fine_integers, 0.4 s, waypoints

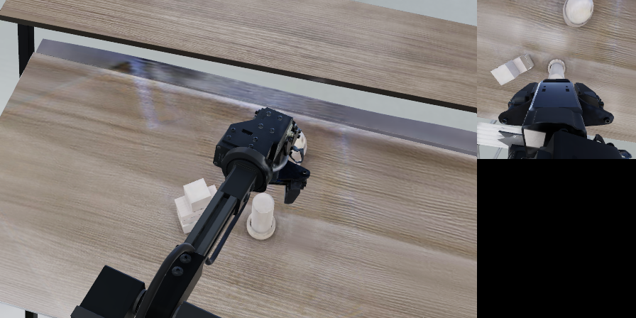R 312 -53 133, -1 1 -100, 18 -98 -1, 51. Camera -8 -99 852, 44 11 -89, 24 -97 0
31213,-5346,13251,-31190,-2878,98,5061

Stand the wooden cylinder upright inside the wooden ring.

31215,-5422,13622,-31297,-2778,-38,5114
